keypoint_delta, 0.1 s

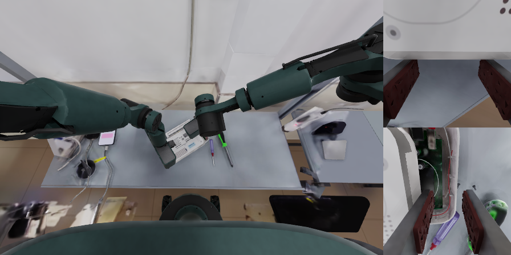R 56 557 237, 8 99 13, 83 -14 54, 23. L -121 558 121, -11 99 -7, 55 0 -84, 49. Base. Head 0 66. Camera 626, 0 91 41, 100 0 0

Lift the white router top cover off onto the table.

R493499491497502498504500503 L494500491497499503502499495 B500500500 E500500
